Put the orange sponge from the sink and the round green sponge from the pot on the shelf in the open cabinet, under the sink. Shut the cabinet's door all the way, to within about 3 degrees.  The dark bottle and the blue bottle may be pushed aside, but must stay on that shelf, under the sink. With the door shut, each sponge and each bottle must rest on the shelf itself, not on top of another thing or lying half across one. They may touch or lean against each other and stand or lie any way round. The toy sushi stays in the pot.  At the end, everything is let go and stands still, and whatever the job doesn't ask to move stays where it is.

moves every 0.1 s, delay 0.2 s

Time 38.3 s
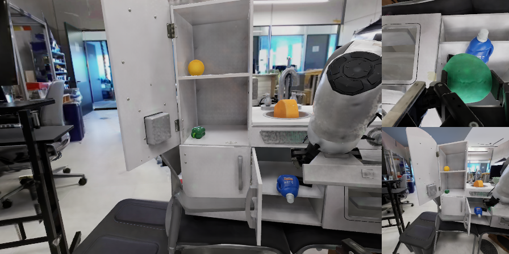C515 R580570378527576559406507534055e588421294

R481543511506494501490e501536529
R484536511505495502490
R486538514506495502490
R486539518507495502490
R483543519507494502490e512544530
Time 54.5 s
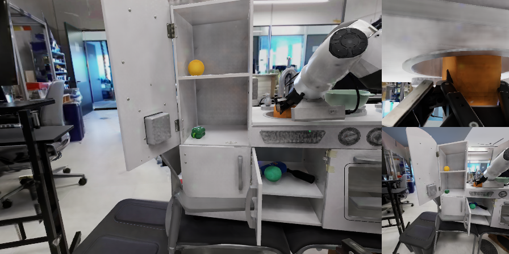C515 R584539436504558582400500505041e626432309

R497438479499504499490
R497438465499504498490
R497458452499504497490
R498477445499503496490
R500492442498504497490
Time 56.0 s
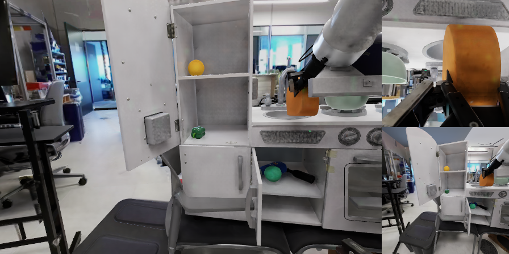C515 R579519399510559580401499513041e617404279

R499516475503504498490
R498526475503503498490
R497521483503502499490
R497528492503502499490
R496535500502502499490
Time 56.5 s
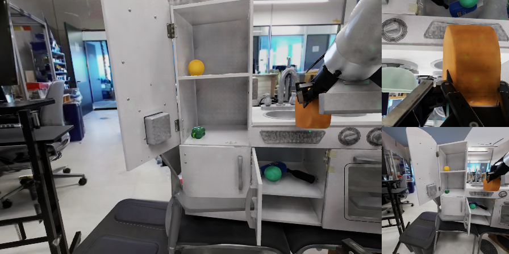C515 R579525387514559580401500517041e615401275

R496544504
R494539506
R494543508501501499490
R495545510
R494549512
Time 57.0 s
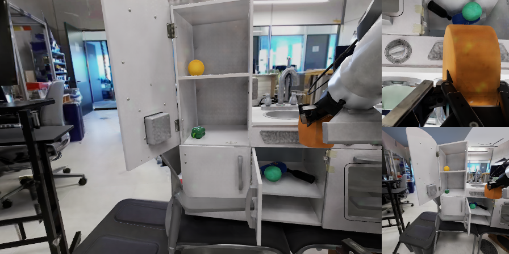C515 R580537382516557580402501518041e615405282

R495542512
R495545513501502499490
R496547514
R495552513e506546545
R496544512e508542538
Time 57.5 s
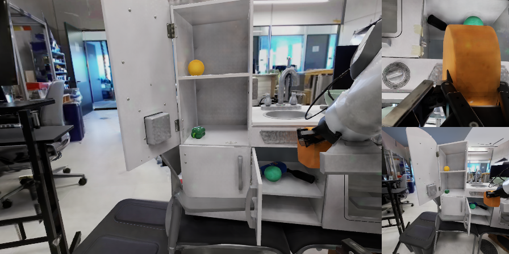C515 R579551382516557581402502518041e617414294

R497548512
R498550512501502499490
R499553512501503498490
R499546511501503498490
R500548515501502498490e506551530
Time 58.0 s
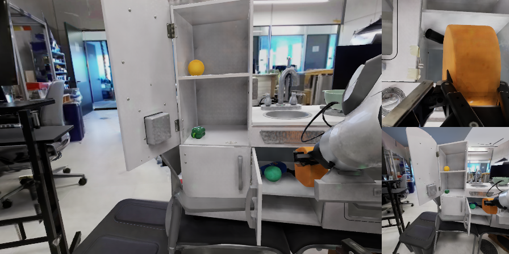C515 R579566383517556581402502519041e619426305

R500549519502502498490e506554529
R502551522502502498490
R507546532501502497490
R510539542502502497490
R510529542502502496490
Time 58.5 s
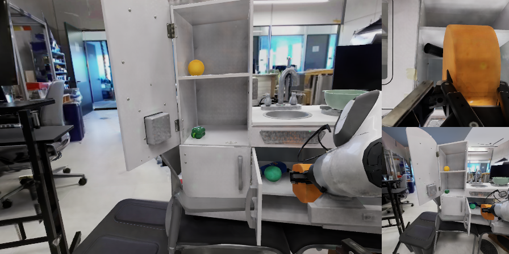C515 R579580386518554582402502520041e621439313

R511522546502501496490
R510519548501501496490
R508517542500500496490
R509517544500500496490
R510518546501499496490
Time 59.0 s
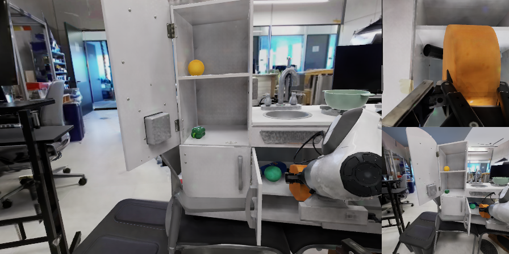C515 R582585400520551584403501523041e622449317

R509518540500499496490
R510519542500499496490
R509519541500500496490
R508518540500500496490
R506518530500500496490e488525506
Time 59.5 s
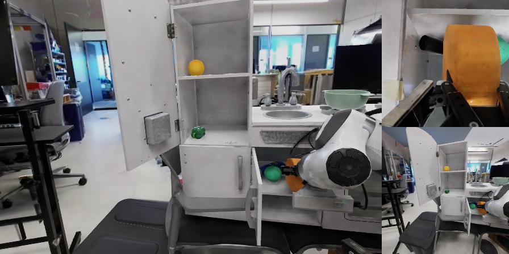C515 R586586412521548585403501523041e623455319

R505518526499499496490e486523506
R503516523499499495490
R501514523500499496490
R501513521500499496490
R501514518499499496490
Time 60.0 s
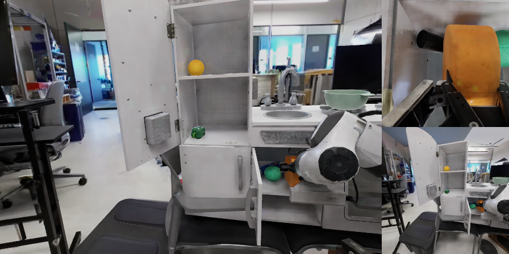C515 R589588423522547586403501524041e622460320

R502514516499499496490
R502513515499499496490e485517503
R501513515499499496490e484516503
R501512515500499496490
R499511512500500497490
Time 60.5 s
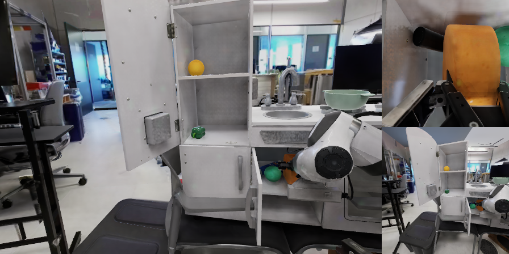C515 R590589428522546586403501524041e621463321

R499512508
R499512505
R500512504
R500511504499501497490
R500510504
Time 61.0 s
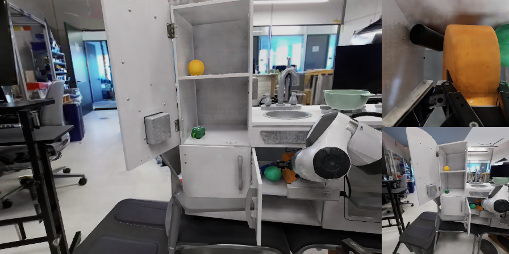C515 R590589430521545587403502523041e619464321

R499507503
R499504502
hold
R503499500
R503499499
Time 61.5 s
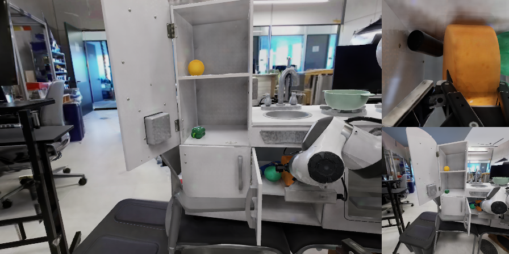C515 R589592431523545586403504524041e616467322

R502499499
R501499498
R501499498
R501499498
R501499498
R501499498
R500499498
R500499498
R499498498
R499498498
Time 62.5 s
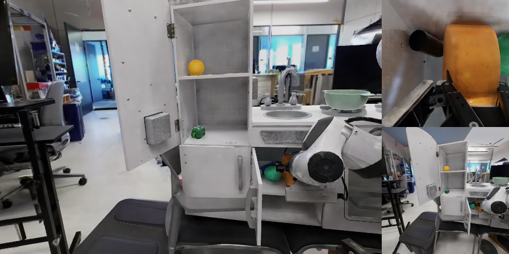C515 R590592431523545586403505524041e616467322

R499498499
R499497499
R500497500
R500498500
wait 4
R500500500500500500525
R500500501500500500525
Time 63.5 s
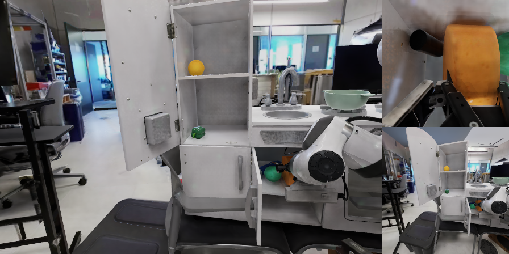C515 R590592431523545586403505524041e617467322

R500500501500500500525
R500500501500500500518
R500500501500500500509
hold
hold
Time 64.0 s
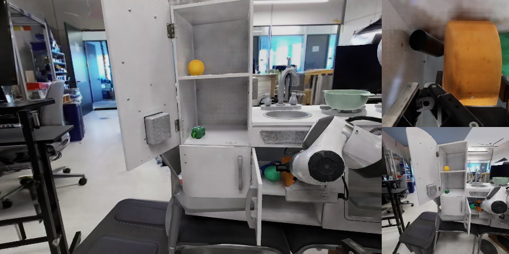C515 R590592431523545586403505524066e617467322

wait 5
R498498492
R496496485499500501500
R493492471499500502500
R491488459498501503500
R492485454499502503500
R492483450499503503500
R493481448499503504500
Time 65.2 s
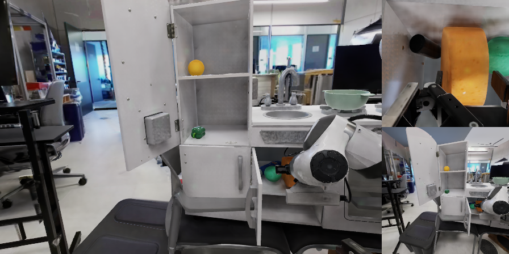C515 R587591425522548585403505522066e617463321

R494481449499503504500
R493478450499503504500
R491475452499503504500e507464488
R490473454498503504500e509466488
R482464454496504504500
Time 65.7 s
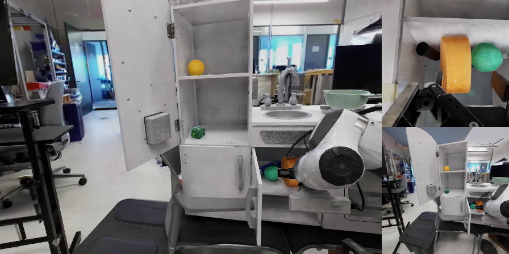C515 R582587408521552583403503523066e617452318

R477456454494504504500
R469446457492503503500
R464439460491502502500
R463437461489502502500
R464438463489501503500
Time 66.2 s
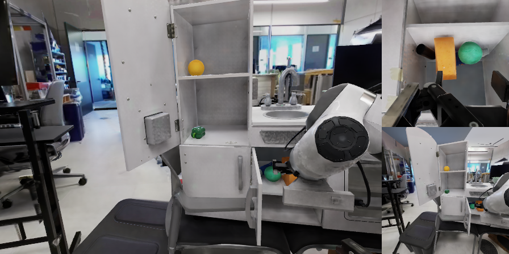C515 R573577394521559578404499527066e618441314

R473448469491501502500
R482459475493501502500
R494477484495501501500
R502490490497501500500
R507498495
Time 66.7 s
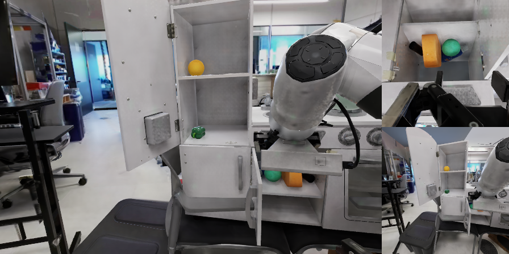C515 R557556383520569570404499528066e615423303

R507501496
R505501497
R504500498
R502499499
R502499499
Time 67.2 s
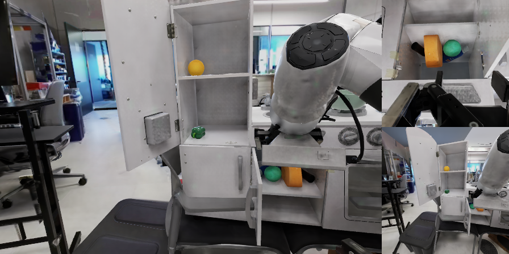C515 R556554381520570568404500529066e615421301

hold
hold
hold
hold
hold
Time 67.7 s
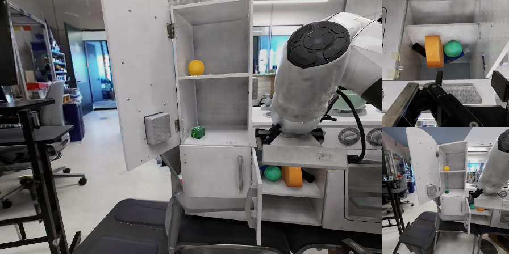C515 R557554380521571568404500529066e615420301

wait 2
R490501502
R481501503
R466501505500501500500
R453501508
R446503510501502499500
R455506509
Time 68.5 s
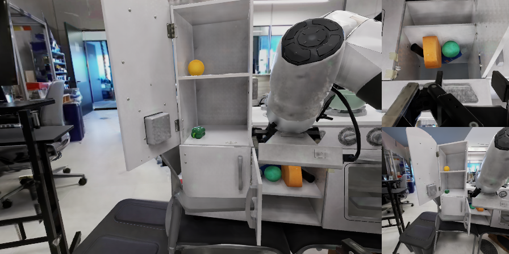C515 R553553380520571567404499529066e613421301

R455510510
R455512511499503499500
R452513512499503499500
R460512511499503499500
R463524509
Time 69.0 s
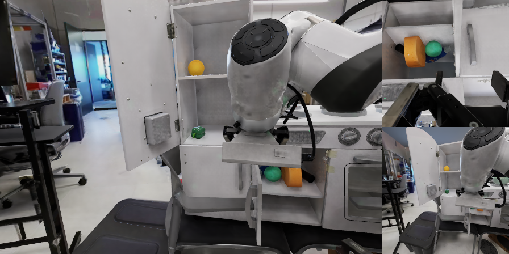C515 R537551381520570568405499530066e606426304

R467535508499503498500
R470542508499503498500
R485550507499502498500
R500554506e482538516
R509550507e487532513
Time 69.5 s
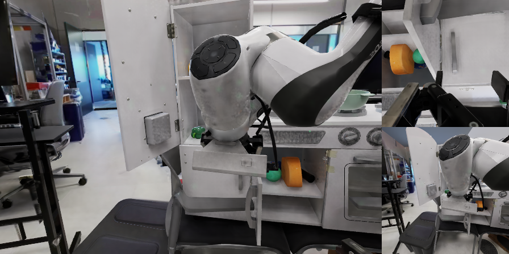C515 R525557382521571567405499532066e599434309

R522537505
R529523502
R533514500503500501500
R540508499503499502500
R546503499502498502500
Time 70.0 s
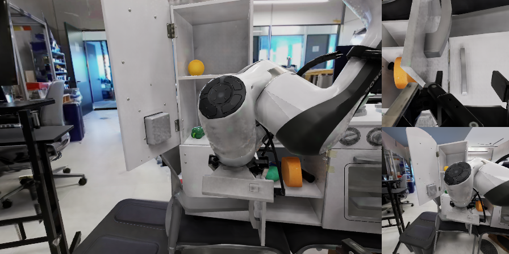C515 R531570382524572565405502532066e598441312

R547502499502498502500
R549502502502497501500
R548501505502496501500
R543500506502495501500
R541499511502495502500
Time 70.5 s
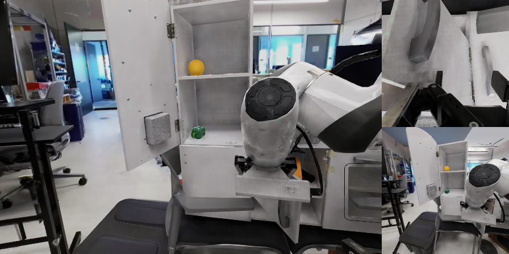C515 R548572384522572566405502530066e606437312

R540498515503494502500
R537499518503495502500
R535499523502494501500
R533500527502494501500
R528500529502494501500
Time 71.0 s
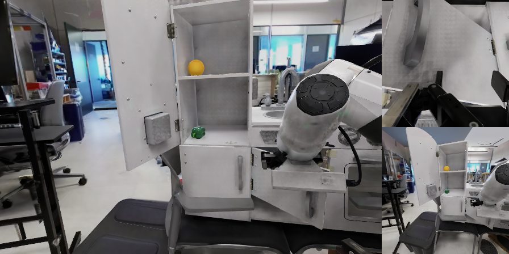C515 R564572390518572568403501524066e616433310

R523501532502494501500
R517503531501495500500
R512504529501495500500e504511506
R507506525501496500500
R503508522501496500500
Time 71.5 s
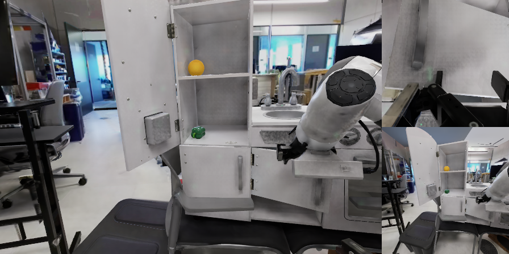C515 R576570399514571569402500520066e622433310

R501509519501497500500
R499511517500497500500
R498512516500497500500
R499512516
R499512515
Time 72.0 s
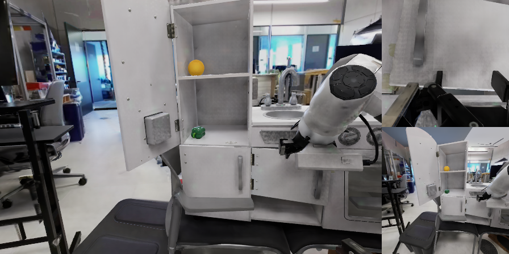C515 R580569405512571569402499518066e623433310

R500512515
R499513512
R498513510
R497513507
R497513506
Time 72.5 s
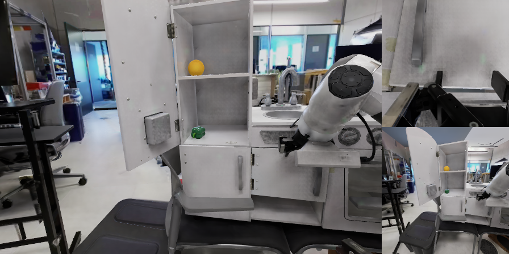C515 R581569408512571570402499517066e623435311

R497512505
R497512505
R497511505
R497508504
R498504503
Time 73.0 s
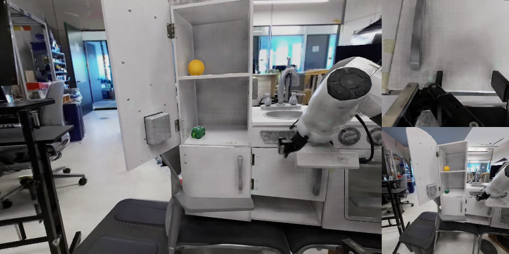C515 R581570409512571569401500517066e623436311

R498500502
R499497501
R500496501
R500496501
R500496501
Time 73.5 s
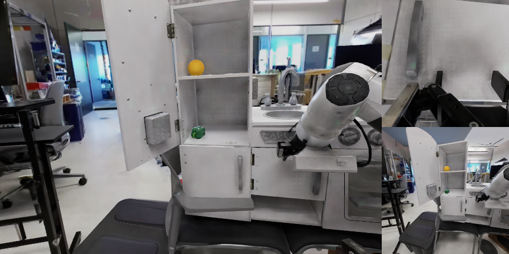C515 R580573409511571569401499516066e624439313

R500496501
R500496501
R500496501
R501497501
R501497501
R502497501
R502497501
R500494495
R499490490
R496482476
R493476462
R491473449
R490471442
R493476446500503500500
